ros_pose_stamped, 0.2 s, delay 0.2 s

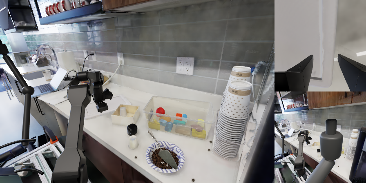R 365 394 45, 8 23 -97, -37 -90 -24, 42. Camera -52 -325 493, 68 62 -40, 66 -75 -6
pose: {position: {x: 0.3649, y: 0.3941, z: 0.0453}, orientation: {x: -0.974, y: 0.191, z: -0.019, w: 0.121}}
gripper: {position: 0.0424}

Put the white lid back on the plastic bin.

pose: {position: {x: 0.3642, y: 0.3935, z: 0.0369}, orientation: {x: -0.974, y: 0.193, z: -0.019, w: 0.121}}
gripper: {position: 0.0421}
